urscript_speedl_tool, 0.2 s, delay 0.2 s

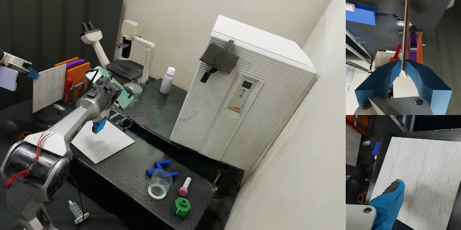R -147 539 728, -23 76 61, 84 48 -27, 65. L -444 563 964, 33 65 68, -92 4 40, 6. Camera 786, 15 51 85, 96 -29 0

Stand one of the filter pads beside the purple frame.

speedl(in_tool([0.000, 0.000, 0.000, 0.00, 0.00, 0.00]), a=5) # right
rq_move(118) # right
speedl(in_tool([-0.007, 0.000, 0.009, 0.00, 0.00, 0.00]), a=5) # left
rq_move(255) # left
